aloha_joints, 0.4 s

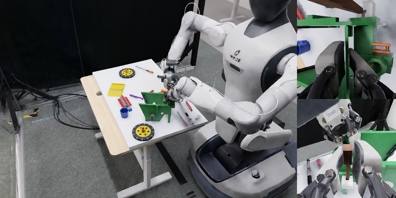R joints -97 2 41 -101 -50 -25 -62, 314 -260 176, 48 87 8, 87 -49 -1, 11. L joints 31 -87 -5 -84 69 -34 -33, 355 -209 120, 11 -64 -76, -76 44 -48, 4. Camera 880 695 971, -32 -71 -63, -91 41 0
[0.533, -1.515, -0.094, -1.463, 1.213, -0.600, -0.576, 0.03, -1.686, 0.033, 0.724, -1.766, -0.877, -0.432, -1.084, 0.09]

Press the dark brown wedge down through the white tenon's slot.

[0.533, -1.515, -0.094, -1.463, 1.213, -0.600, -0.576, 0.00, -1.685, 0.015, 0.726, -1.755, -0.885, -0.436, -1.081, 0.00]
